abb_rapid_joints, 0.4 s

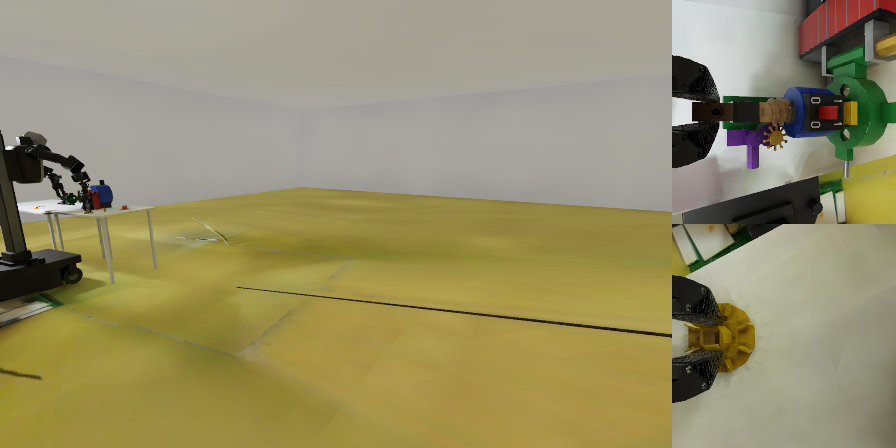R joints -45 -71 83 -120 -33 62 20, 264 -354 20, 0 -1 -100, 91 -41 0, 25. L joints -33 70 -59 -118 14 26 -52, 334 184 122, -4 -50 -86, -99 10 -1, 18. Camera -1644 -3842 562, 90 38 -21, 39 -92 0
T_ROB_R: MoveAbsJ [-45.4,-71.2,83.3,-119.5,-32.7,61.9,20.0], vmax, fine, tool0;
T_ROB_R: g_MoveTo 24.8;
T_ROB_L: MoveAbsJ [-32.9,69.7,-58.6,-117.8,13.8,25.8,-52.1], vmax, fine, tool0;
T_ROB_L: g_MoveTo 18.0;

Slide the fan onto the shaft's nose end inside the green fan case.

T_ROB_R: MoveAbsJ [-45.9,-72.0,83.0,-120.9,-33.0,62.7,20.3], vmax, fine, tool0;
T_ROB_R: g_MoveTo 0.0;
T_ROB_L: MoveAbsJ [-33.7,68.6,-58.7,-115.7,12.6,24.0,-54.3], vmax, fine, tool0;
T_ROB_L: g_MoveTo 3.8;
